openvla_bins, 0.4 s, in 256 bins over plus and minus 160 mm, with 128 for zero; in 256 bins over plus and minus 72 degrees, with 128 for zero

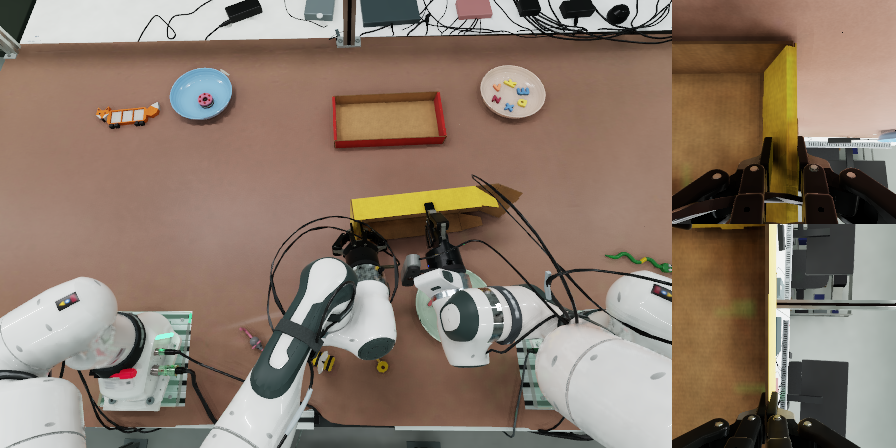R 225 -38 836, -11 -87 47, -4 -47 -88, 4. L 53 10 897, -6 -60 80, -100 9 0, 21. Camera 938, -2 -33 -94

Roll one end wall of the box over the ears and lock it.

128 128 128 128 128 128 0 127 128 128 128 128 127 39
